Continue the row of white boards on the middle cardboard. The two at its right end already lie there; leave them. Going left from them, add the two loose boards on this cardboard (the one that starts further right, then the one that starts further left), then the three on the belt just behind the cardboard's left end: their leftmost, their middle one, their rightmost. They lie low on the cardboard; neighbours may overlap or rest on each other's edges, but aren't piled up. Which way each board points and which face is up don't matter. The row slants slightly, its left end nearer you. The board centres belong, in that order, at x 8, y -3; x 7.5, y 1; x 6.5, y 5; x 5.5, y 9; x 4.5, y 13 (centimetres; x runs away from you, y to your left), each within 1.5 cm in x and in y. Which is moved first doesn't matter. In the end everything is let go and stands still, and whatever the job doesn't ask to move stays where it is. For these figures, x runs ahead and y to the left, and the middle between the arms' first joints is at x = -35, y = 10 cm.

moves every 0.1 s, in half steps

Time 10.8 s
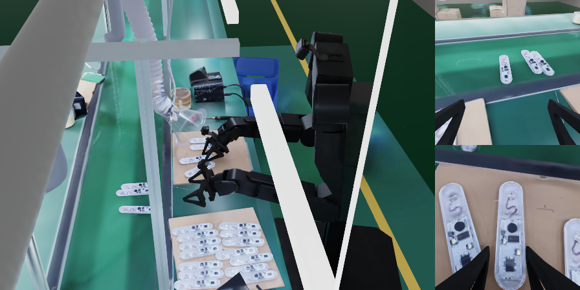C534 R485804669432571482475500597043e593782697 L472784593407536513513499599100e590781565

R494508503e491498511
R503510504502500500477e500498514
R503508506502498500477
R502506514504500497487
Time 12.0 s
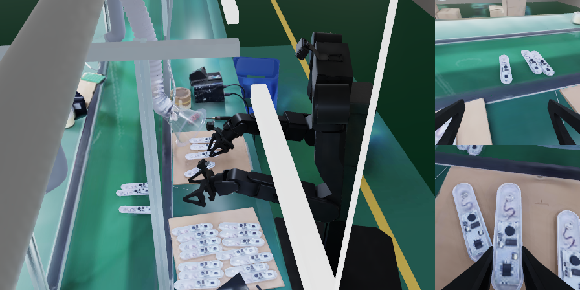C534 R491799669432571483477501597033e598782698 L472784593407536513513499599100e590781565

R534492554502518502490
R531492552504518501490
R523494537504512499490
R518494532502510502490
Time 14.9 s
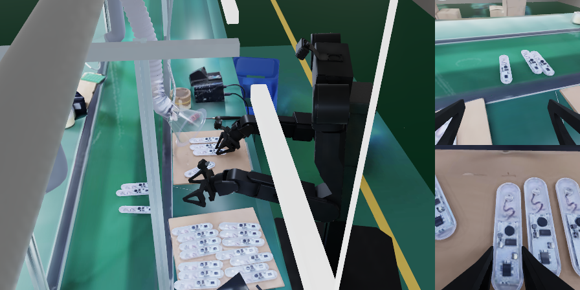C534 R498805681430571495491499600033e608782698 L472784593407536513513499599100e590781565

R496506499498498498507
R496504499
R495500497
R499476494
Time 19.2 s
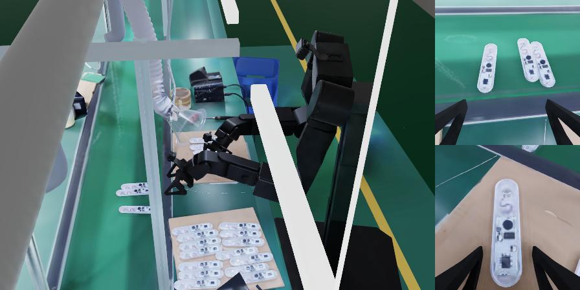C534 R488805656444571458440501580059e586779709 L452791609422562502500497600094e561780584

R502504498 L447528552497496476500
R502504498 L446526546499494478500
R502504498500500500461 L449524555499494478500
R502504498500500500461 L448528551499492476500e410452533
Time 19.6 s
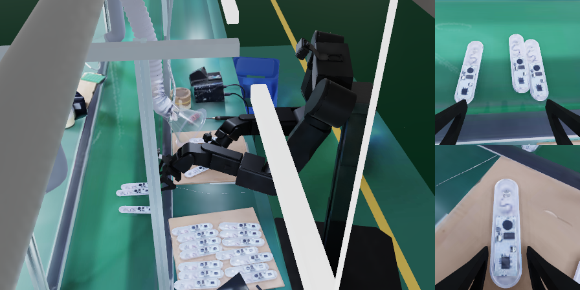C534 R488805656444571458440500580039e586779709 L442795618432573497493497600094e546773591

R502504498500500500474 L450526549499494476500e410446522
R502504498500500500488 L448530547495498478500
R504504499500500498488 L449536541497494478500
R502502500500500498488 L473534536502496482500
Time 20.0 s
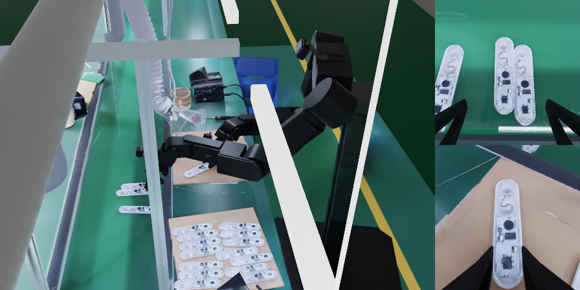C534 R488805656444571458440500580033e586779709 L431799626442581494490500599094e530763597

R504476499 L483534525501500490500
R508452501 L483540510e466470501
R528450514499518504490 L497548505501498492500e473476496
R542458525497532508490 L497528494494502497500
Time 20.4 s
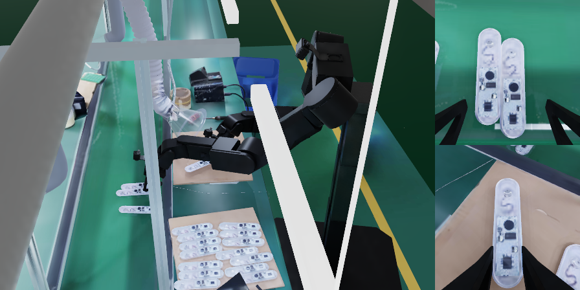C534 R491800659442573464446498584032e588779708 L430806630444583495489499599094e524757599

R547480516495522505490 L495510491
R527482506494524503490 L497504492
R505472522497536506490 L495500497
R507470521493540507490 L495498495
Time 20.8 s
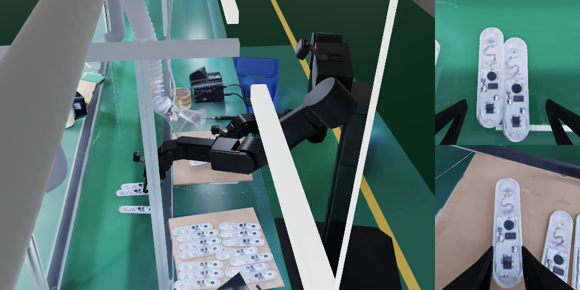C534 R497800664435573477465497593032e599781702 L429807629444583494489500599094e524757599

R517488522494538503490 L495498497
R508488517494526503490 L495498497e486490486
R504484514495520505490 L495496497e486488484
R503484520497522505490 L492494489492502503500
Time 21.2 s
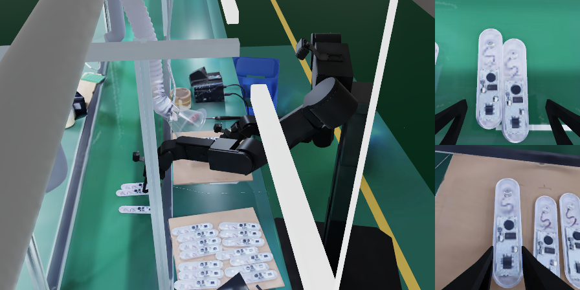C534 R499800668432573489481498598032e604783695 L429807629444583494490500599094e522756597

R506488517496522503490
R506488515496520503490e512500486 L503502504
R504486512495514505490e506500501 L503502504
R502494502 L503500504
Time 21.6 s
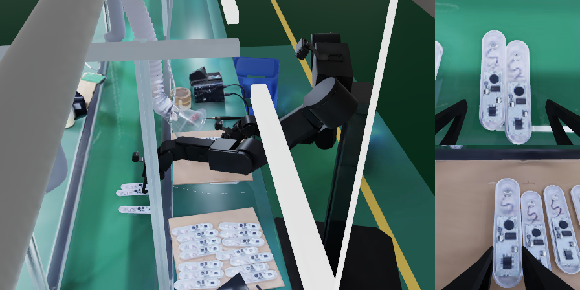C534 R499799670430572496493499600032e606783692 L429807628444583494489500599094e522756597

R504502497 L503500504
R504508501 Le490492489
R505506503 Le490492489
R506506501e502498512 L493494491494502503500
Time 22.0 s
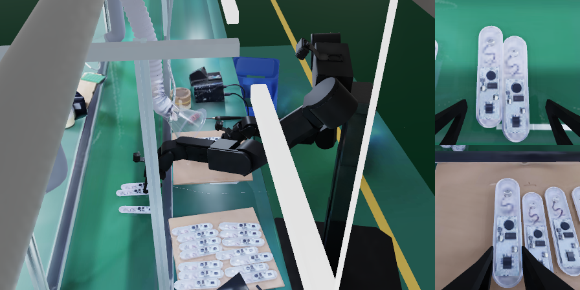C534 R499799670429571496493499600032e606783693 L429808629445583494490501599094e521755596

R506504503 L495496497
R504502499
hold
hold
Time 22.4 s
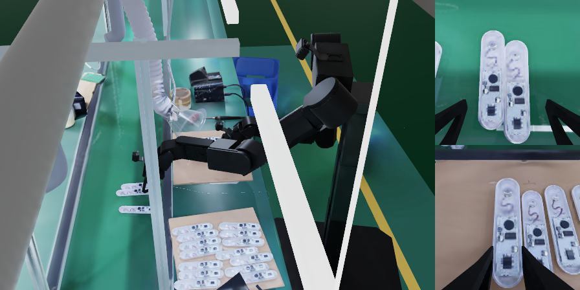C534 R499800670430571496493499600032e606783694 L429807629444583494489500599094e521755596

L502504502
hold
hold
hold
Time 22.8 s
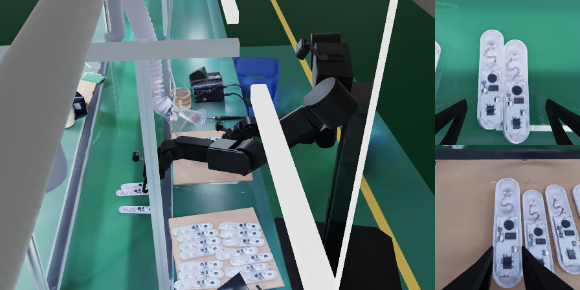C534 R499800670430571495493500600032e607783694 L429807629444583494489500599094e521755596

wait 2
R501510504 L499508496
R503522506502498498490 L497514494
R505530507 L499522490
R505530507 L501522490
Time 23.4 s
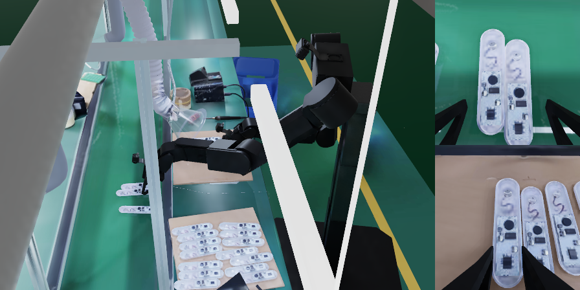C534 R500803671429571496493499600032e607782695 L428809628444582494490500599094e520754596

R502522502 L501520494
R502518502 L501516496
R500510502500500500514 L502510498
R500508502500500500507 L502508502e492492497
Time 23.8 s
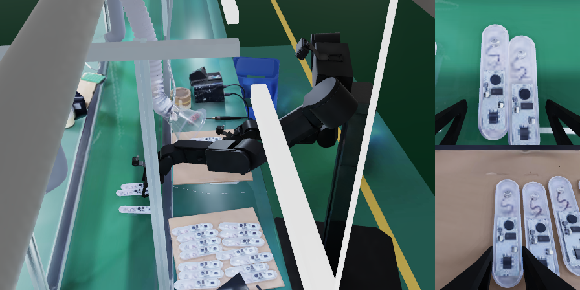C534 R500804671429571495492499600037e608782695 L428811627444583494489500599094e520754595

R501506504 L503506504502498498460e492490497
R501504504e496498513 L502506498496502499460
R505482505e494498513 L504506499498500498474
R504458501 L504504499500500498489
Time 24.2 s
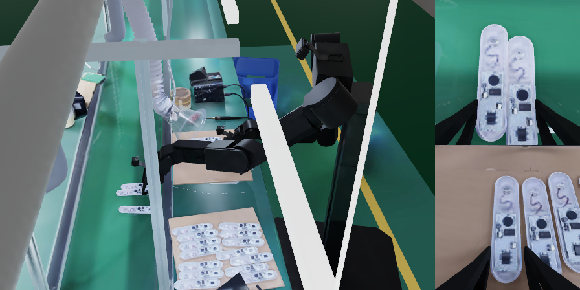C534 R501804671431573495492499600039e608782697 L428811627444583494489499599066e519753595

R508452529500504502511 L502486500500500498489
R513458553499506506511 L502466502500500500489
R517476562501508504507 L498462500
R520484574502510502511 L514458502499504506490
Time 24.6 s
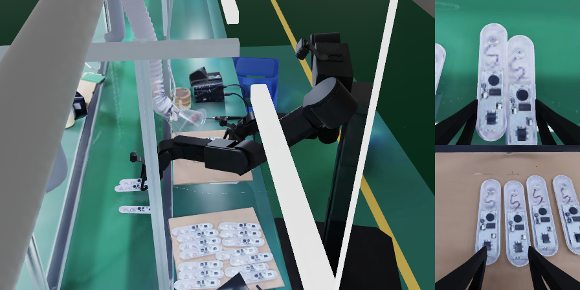C534 R504799679431572497495499600051e611781702 L428805627445584494488499599066e519753593

R520480572498510502511 L544470500
R519478580503512504507 L553472501e537540459
R520482576502510502500 L559476504e539538458
R519482566500508502500 L565478505503504506490
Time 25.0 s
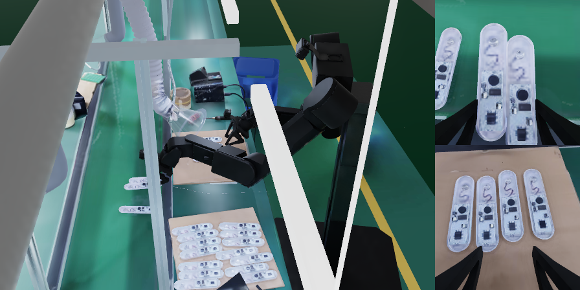C534 R508797692431572500500500600059e617778708 L438801625446584493488501599066e525760586

R518480572502510502500 L576484508503504504490
R510484547500508502500 L553496507
R507486537501506504500 L547492506
R509486535 L559486500
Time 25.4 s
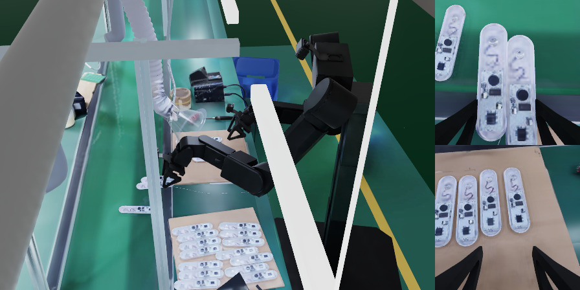C534 R511796699430572502503500600059e620776713 L449800625446584493488500599066e533766582

R515486550502506502500 L573482502501504506490
R507486539502506502500 L555500505
R502488516 L554498509
R499490504 L562490510
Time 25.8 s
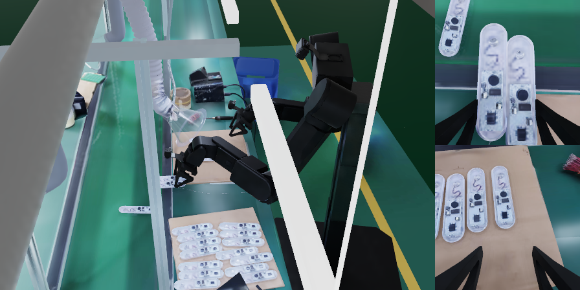C534 R513795704431572504504499600059e622775715 L461799625445584493489501599066e539770578

R499490504 L575484514503504504490
R499492504 L558502512
R499492504 L553500515
R499494504 L559492518
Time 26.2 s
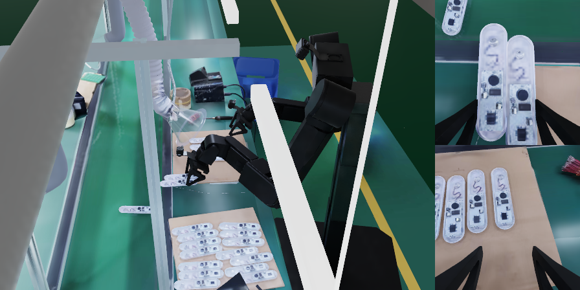C534 R512795705430571504505499600059e622775715 L471798627445583493489501599066e545773577

R500496502 L573488532
L556502525
L551502535
L554494543
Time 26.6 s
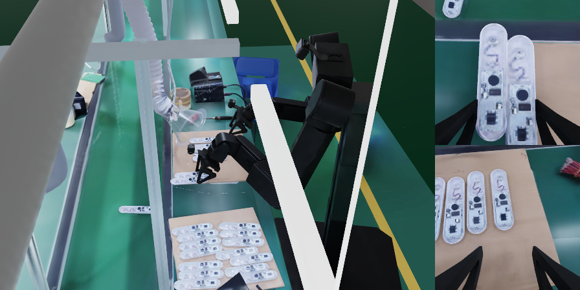C534 R512794705430571504505499600059e622775715 L481798630445583492489502599066e550776578

L569492559504504501490
L555502545504506499490
L548504542
L547498546
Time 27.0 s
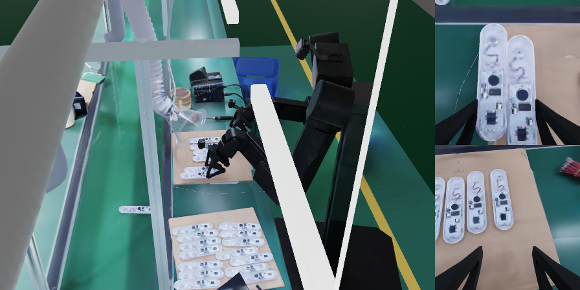C534 R512794705430571504505499600059e622775715 L490798638443582494490501600066e555778583

L559500565e553516559
L547506550503504495490e547514546
L544510538503500494490
L534506526
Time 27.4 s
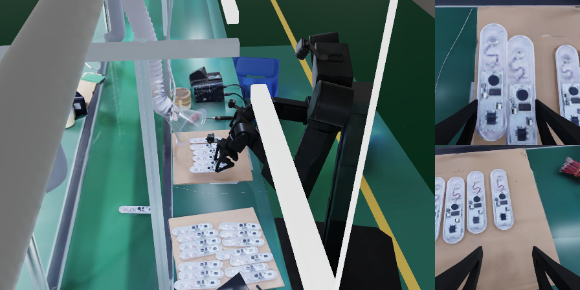C534 R512794705430571504505499600059e622775715 L498797646444582495491500600066e562780590

L538502539
L540506539
L530506526
L523504519e533504522
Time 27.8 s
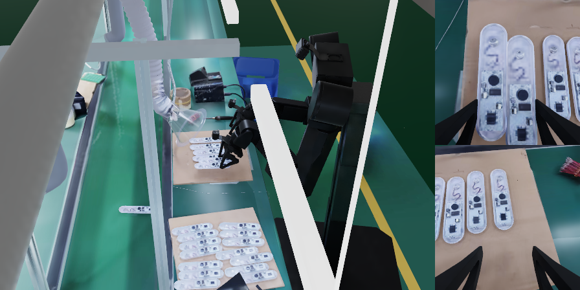C534 R512794705430571504505499600059e622775715 L502797652444582495492500600066e565780595

L523504521e534504524
L525506519
L515504510
L511502507
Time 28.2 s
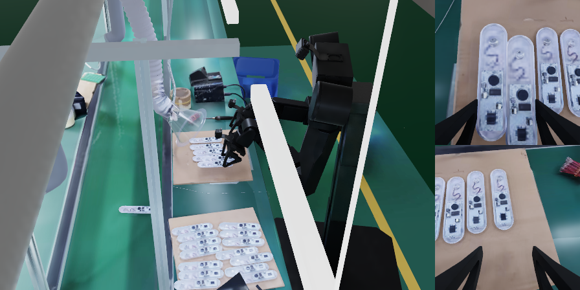C534 R512794705430571504505499600059e622775715 L505798654444583496492500600066e568780598

L511508507
L508514503
L508518503
L511514505
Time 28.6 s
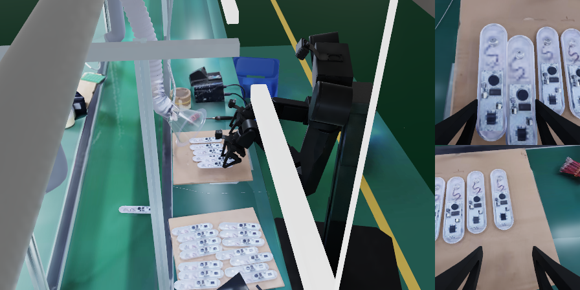C534 R512794705430571504505499600059e622775715 L505799655443582495491500600066e568781598

L510508503
L511506505
L510506503
L511506505
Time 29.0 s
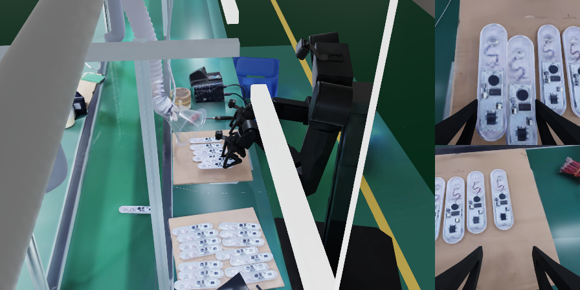C534 R512794705430571504505499600059e622775715 L505800654444583495491500600066e569781598

L508504503
L503500504
hold
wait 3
L502510502500502500490
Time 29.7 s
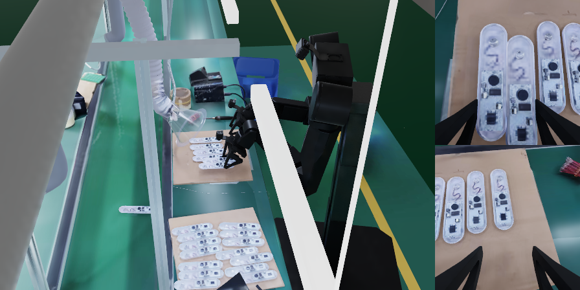C534 R512794705430571504505499600059e622775715 L506800655444583496492499600066e569781599

L503520506
L505526503
L505526503500502500490
L504516501e486498490
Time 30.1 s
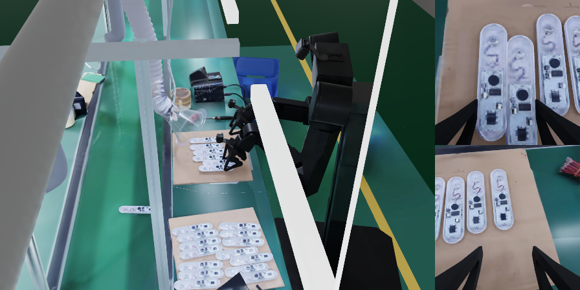C534 R512794705430571504505499600059e622775715 L506804656444583497492498600066e570781598

L504510497e480498487
L495506497496504503514
L489504491496500501508
L491504491496500501505
